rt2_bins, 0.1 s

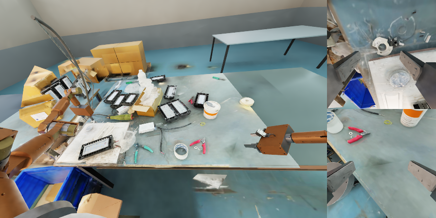R 654 -279 135, 31 56 -77, 87 -49 -1, 84. L 633 919 51, 0 0 -100, 11 -99 0, 61. Base. Head 19 43. Camera 206 15 705, 69 29 -66, 30 -95 -10

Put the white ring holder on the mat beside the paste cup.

0 128 128 128 128 128 128 1 130 127 124 128 128 119 74 128 128 128 128 128
